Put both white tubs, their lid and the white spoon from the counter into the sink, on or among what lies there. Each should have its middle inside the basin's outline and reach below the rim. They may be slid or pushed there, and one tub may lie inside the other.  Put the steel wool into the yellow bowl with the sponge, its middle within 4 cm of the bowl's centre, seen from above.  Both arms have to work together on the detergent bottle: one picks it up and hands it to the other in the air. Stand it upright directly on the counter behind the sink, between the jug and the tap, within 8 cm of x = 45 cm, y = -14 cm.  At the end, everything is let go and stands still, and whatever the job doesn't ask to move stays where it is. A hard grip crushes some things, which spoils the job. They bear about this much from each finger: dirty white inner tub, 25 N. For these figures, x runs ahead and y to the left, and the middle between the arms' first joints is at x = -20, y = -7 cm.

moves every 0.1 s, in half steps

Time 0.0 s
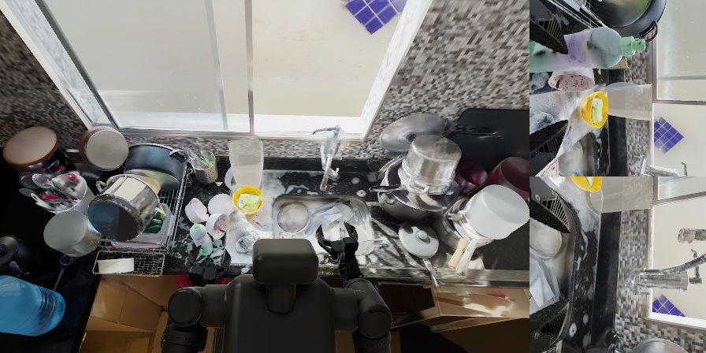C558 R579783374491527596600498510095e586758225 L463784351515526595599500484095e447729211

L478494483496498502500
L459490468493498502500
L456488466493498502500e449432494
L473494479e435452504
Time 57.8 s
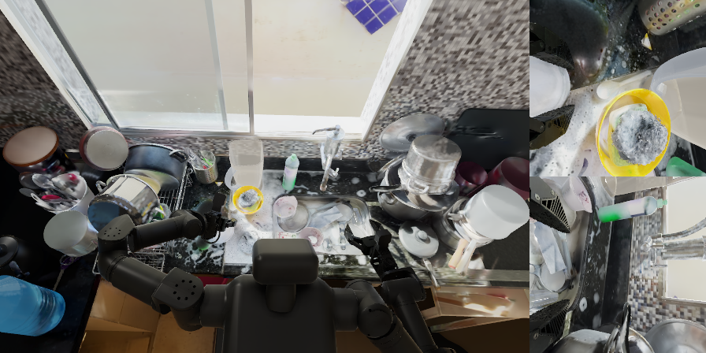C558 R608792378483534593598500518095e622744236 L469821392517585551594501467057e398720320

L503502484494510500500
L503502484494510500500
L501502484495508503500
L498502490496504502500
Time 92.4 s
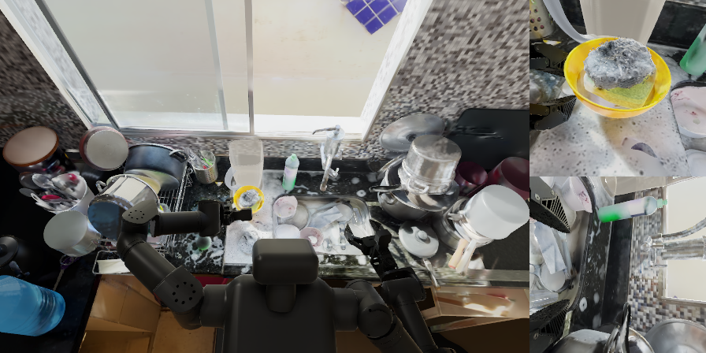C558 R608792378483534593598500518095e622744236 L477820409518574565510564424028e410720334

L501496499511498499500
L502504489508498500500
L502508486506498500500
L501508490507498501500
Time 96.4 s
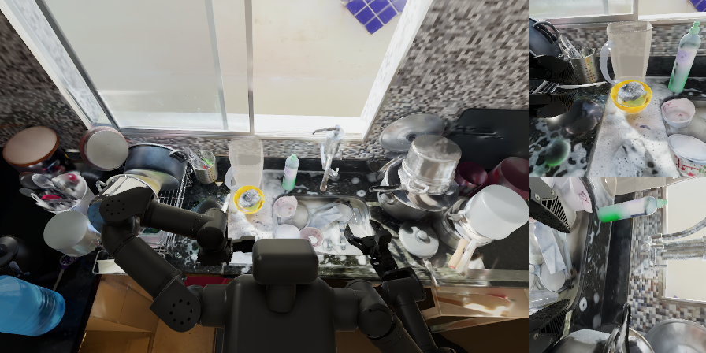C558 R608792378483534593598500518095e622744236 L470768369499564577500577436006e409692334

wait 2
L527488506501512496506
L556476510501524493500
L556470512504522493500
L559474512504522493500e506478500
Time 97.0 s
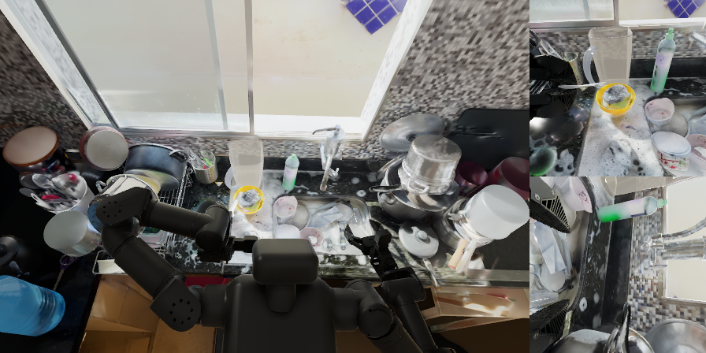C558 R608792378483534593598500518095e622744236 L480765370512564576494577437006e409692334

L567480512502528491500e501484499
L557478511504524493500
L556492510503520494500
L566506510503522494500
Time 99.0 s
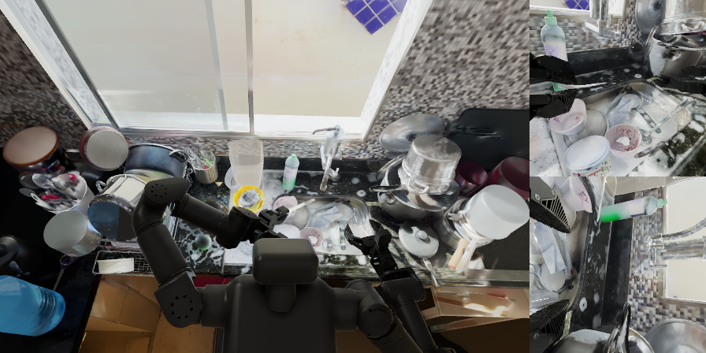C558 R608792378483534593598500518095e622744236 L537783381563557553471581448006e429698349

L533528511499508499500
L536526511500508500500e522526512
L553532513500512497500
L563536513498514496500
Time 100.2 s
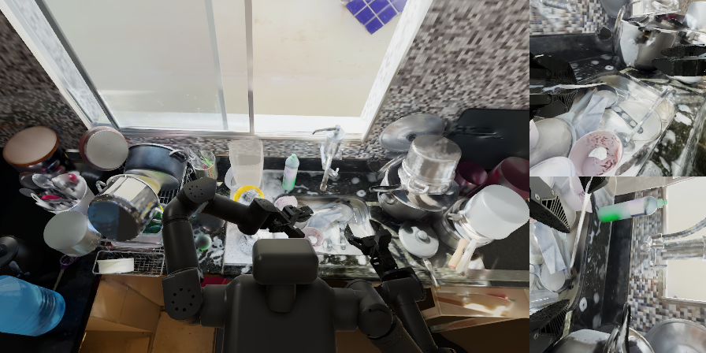C558 R608792378483534593598500518095e622744236 L566801387576554535463581455006e449712355

L532528512500506500500e517544496
L532528512499504499500
L549536514499510499500
L555544520500510500500
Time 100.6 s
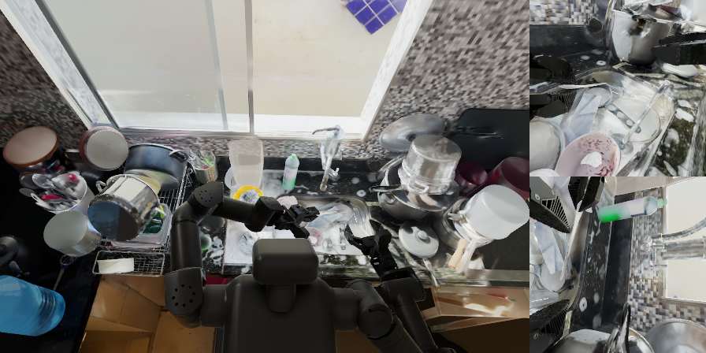C558 R608792378483534593598500518095e622744236 L574808390578554530460581457006e455721354

L542556519501508501500e542564486
L533564514500506503500e536574478
L519552509
L509546502497500500500
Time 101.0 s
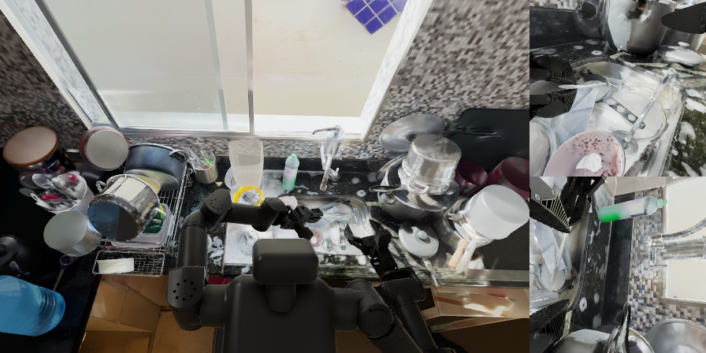C558 R608792378483534593598500518095e622744236 L580819392579556527457580459006e462732351

L499554499497502503500
L490566496497500506500e509552475
L487568494497500506500e506556473
L491544492496498502516
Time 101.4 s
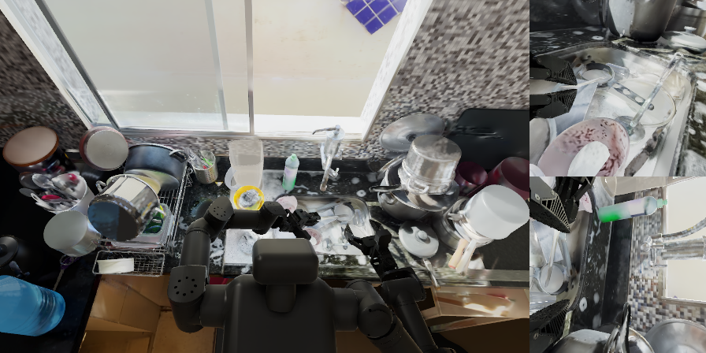C558 R608792378483534593598500518095e622744236 L578830392577558526455579458009e464740348

L498518496499498501515
L503500500500500500511
L501498501500500500505
hold
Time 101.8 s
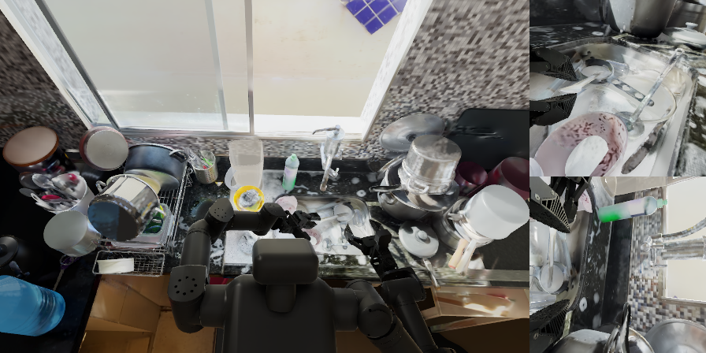C558 R608792378483534593598500518095e622744236 L578832391577559526454578458021e464741347

hold
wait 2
L478492494
L458484487
L454454486
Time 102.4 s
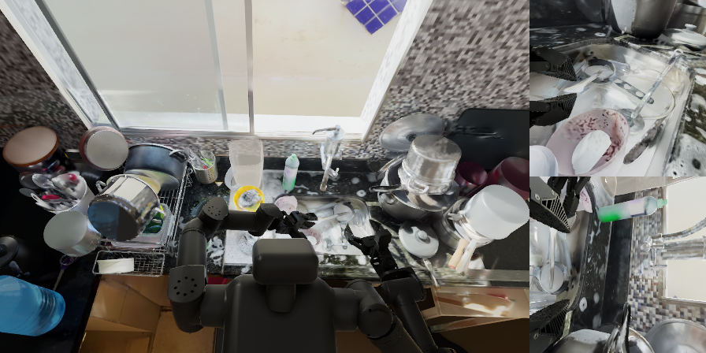C558 R608792378483534593598500518095e622744236 L573829390577559526455578457021e458738348

L460430485e420468509
L464410486501502499523e420466506
L467404489500500497523
L468402488500500497517
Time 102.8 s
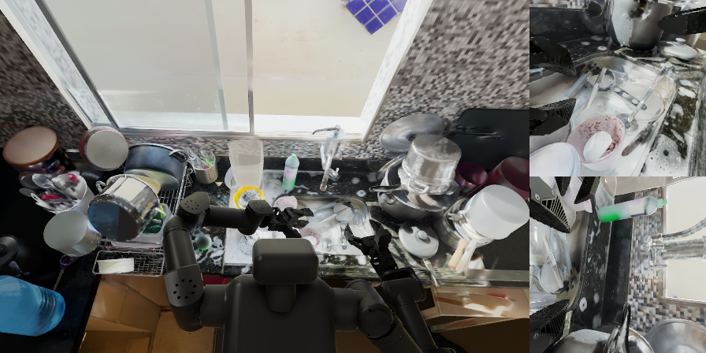C558 R608792378483534593598500518095e622744236 L565813387577559526454578457040e444731349

L467402489501500499507
L480440493
L497476497e487496496
Le496508496
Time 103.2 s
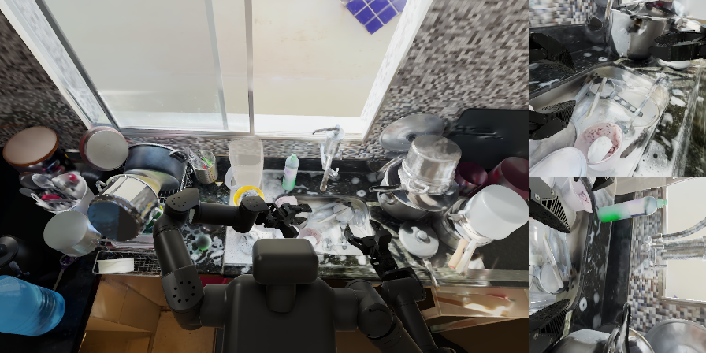C558 R608792378483534593598500518095e622744236 L562802386577558526454579458044e437726349

hold
hold
hold
hold
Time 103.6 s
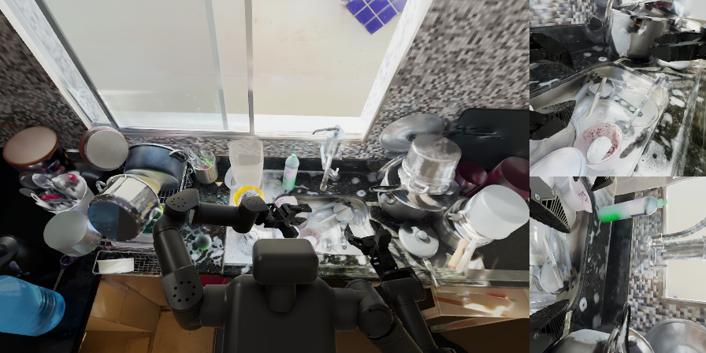C558 R608792378483534593598500518095e622744236 L562803386577558526455579458044e437726349

hold
hold
hold
hold
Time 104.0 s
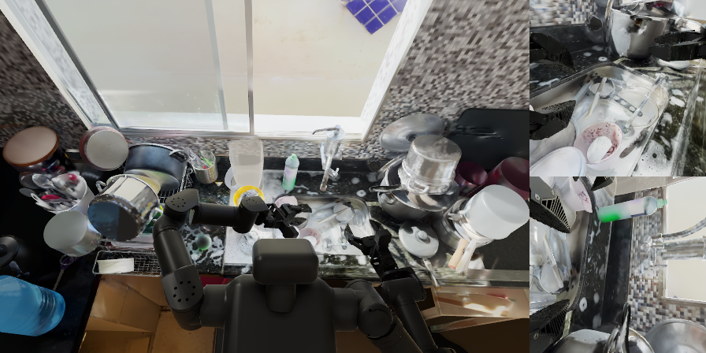C558 R608792378483534593598500518095e622744236 L562803386577558526455579458044e436726349

hold
hold
hold
hold
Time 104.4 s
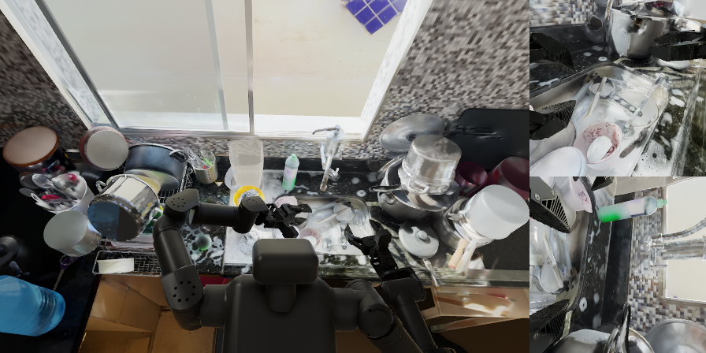C558 R608792378483534593598500518095e622744236 L562803386577558526455579458044e436726349

done
